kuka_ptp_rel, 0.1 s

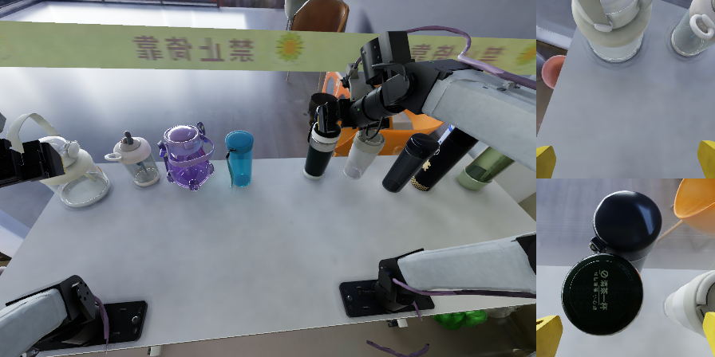R joints 12 74 68 -43 8 6, 352 -258 223, 67 0 -74, 4 -100 3, 94. L joints 20 52 68 -76 0 0, 185 378 236, 46 17 -87, 35 -94 0, 93. Camera -95 -5 542, 64 -10 -76, -10 -99 5

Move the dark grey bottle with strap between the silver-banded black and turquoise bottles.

R: PTP_REL {A1 0.08, A2 0.76, A3 0.56, A4 0.19, A5 0.36, A6 0.21}
R: GRIP(93.8)
L: GRIP(93.6)
